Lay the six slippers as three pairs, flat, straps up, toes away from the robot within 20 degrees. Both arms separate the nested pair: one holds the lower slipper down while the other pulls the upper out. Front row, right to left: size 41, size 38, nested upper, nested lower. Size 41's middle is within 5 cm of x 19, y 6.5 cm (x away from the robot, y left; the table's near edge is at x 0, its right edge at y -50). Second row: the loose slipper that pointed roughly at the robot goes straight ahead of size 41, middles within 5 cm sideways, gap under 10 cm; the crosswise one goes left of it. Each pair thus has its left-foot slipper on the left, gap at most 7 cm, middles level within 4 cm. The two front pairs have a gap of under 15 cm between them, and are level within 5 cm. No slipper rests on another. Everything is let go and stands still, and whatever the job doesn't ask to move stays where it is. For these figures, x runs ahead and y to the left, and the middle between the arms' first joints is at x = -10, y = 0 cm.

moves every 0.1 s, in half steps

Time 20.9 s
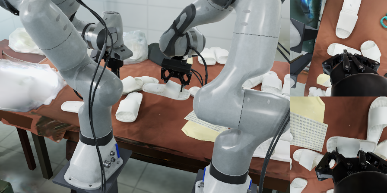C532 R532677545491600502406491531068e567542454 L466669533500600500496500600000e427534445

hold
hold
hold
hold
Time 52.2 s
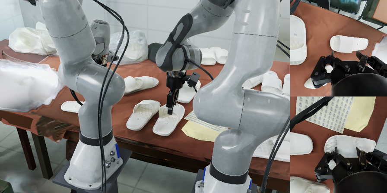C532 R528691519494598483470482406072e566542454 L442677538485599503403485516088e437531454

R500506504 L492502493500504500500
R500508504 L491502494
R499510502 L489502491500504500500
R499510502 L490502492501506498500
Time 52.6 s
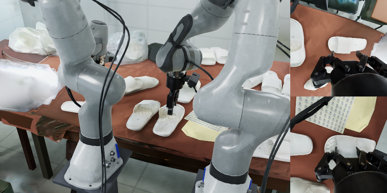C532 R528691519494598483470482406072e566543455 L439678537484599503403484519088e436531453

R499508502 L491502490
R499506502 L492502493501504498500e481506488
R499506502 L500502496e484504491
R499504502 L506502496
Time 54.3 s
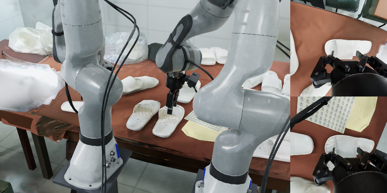C532 R528690520495598483470483406087e565542454 L436689536485599504404484522088e449532471

R504442500501500503500 L497524501
R512434503503500508500 L498518499
R513458501501500507500 L497510501
R523472512507502516500 L497504501500500500460
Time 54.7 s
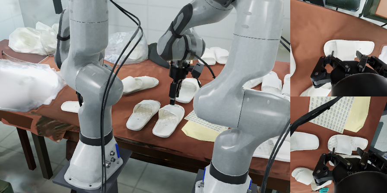C532 R530679522490599486470484406087e565537445 L435692536485599504404485522086e457533477

R533476526514502525500 L498500499500500500460
R557474536520504532500 L500500500500500500460
R555482531518504531500 L500500500500500500460
R544494535520504532500 L500500500500500500460
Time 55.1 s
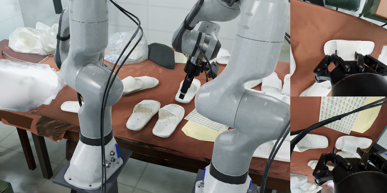C532 R540675528473596498470489405087e568536441 L435692536485599504403485521065e457533477

R550498537520504532500 L500502500500500500460
R551500540521506534500 L500480500500500500460
R550500542521506534500 L500458500500500500460
R543498537519506529500 L509438506498496499490
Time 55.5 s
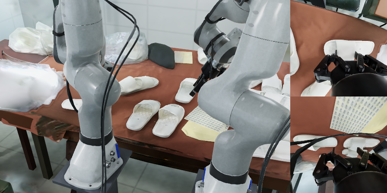C532 R553675538449585514467496406087e580539444 L437687536486599504403485521064e447532468

R535498531516506526500 L510430513500490500490
R524496525511504520500 L516444513499492502490
R522496520510502517500 L533460515499488504490
R519498518509502515500 L544464524499482504490
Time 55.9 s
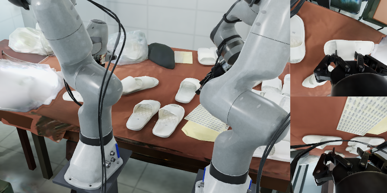C532 R559675543439576522464499407087e588542446 L441676539485599503402485512064e431533454

R509498510505502509500 L554464532499480502490
L554472532498478499490
R496496500 L554484532498478499490
L555486535499476502490
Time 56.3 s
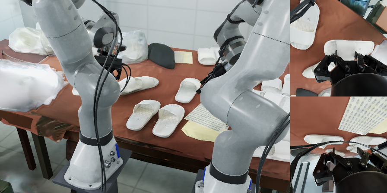C532 R560675544437574524464499407087e590543446 L453671546486599500401486496064e435532458

L557490536499476502490
L557492534497478501490
L556494533497476501490
L557496536499476502490
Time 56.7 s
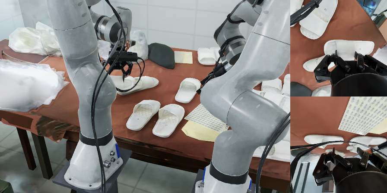C532 R560675544437574524464499407087e590543446 L465669553485599497404485478064e448531466

L557498536500478500490
L557500534498476499490
L559500535498476499490
L561500535499478502490
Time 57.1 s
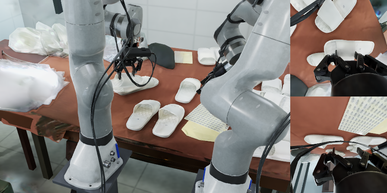C532 R560675544437574524464499407087e590543446 L477669561486599495409485461064e464532472

L559500535500476500490
L557500534498476499490
L557500536498478499490
L559500537497478501490
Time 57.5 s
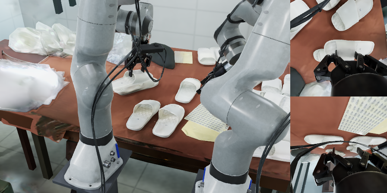C532 R560675544437574524464499407087e590543446 L488669567487599493416485448064e477536476

L559500535498476499490
L559500535498476499490
L557502534500476500490
L559504535500476500490
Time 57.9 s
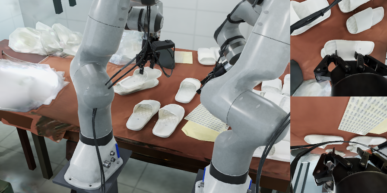C532 R560675544437574524464499407087e590543446 L501669575488599490429485431064e489542481

L559504535498478499490
L559504535498478499490
L559508535498476499490
L559512535498476499490
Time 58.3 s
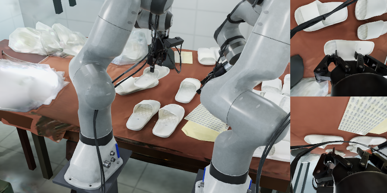C532 R560675544437574524464499407087e590543446 L512670581490599489440485421064e496548485

L557516534498478499490
L557516534498478499490
L558524532498478499490
L556530533498478499490
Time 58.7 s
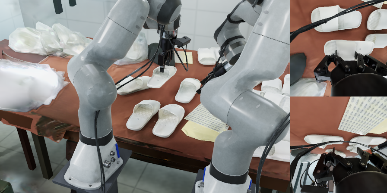C532 R560675544437574524464499407087e590543446 L525674589493599487456485411064e503558492

L549542528498482499490
L540544523498486499490
L524530514498490499490
L514526508
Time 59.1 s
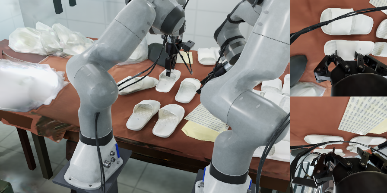C532 R560675544437574524464499407087e590543446 L532682593493599486465485408064e507567497

L510528502499498497490
L510534502
L507526503501498498490
L506516502
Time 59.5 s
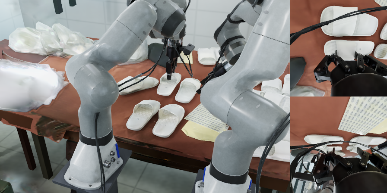C532 R560675544437574524464499407087e590543446 L533687594494599486466485407064e508570498

L502514501
L503520499
L504520500
L504518500
